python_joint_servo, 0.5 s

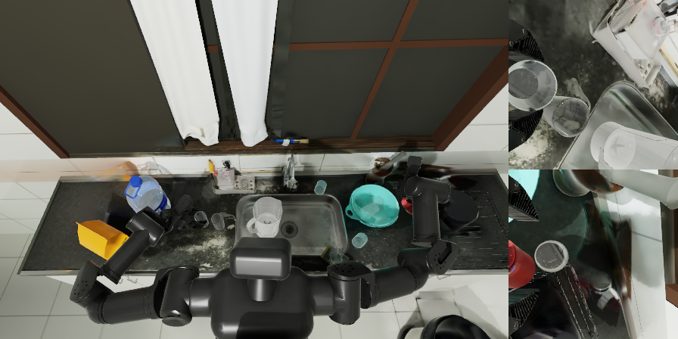R joints -43 -68 21 -70 -77 69 -34, 489 -702 202, 37 -50 -78, -43 -84 33, 79. L joints 12 72 0 -123 43 43 -29, 400 280 112, 37 -49 -79, -79 -61 0, 52. Camera -113 4 1321, 54 1 -84, -1 -100 -2
right.servo_j([-0.742, -1.191, 0.363, -1.228, -1.348, 1.196, -0.594])
right.gripper.move(0.079)
left.servo_j([0.211, 1.263, -0.006, -2.152, 0.750, 0.756, -0.505])
left.gripper.move(0.052)

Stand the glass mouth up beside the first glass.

right.servo_j([-0.755, -1.182, 0.376, -1.211, -1.319, 1.192, -0.578])
right.gripper.move(0.080)
left.servo_j([0.197, 1.254, -0.022, -2.145, 0.741, 0.753, -0.504])
left.gripper.move(0.012)
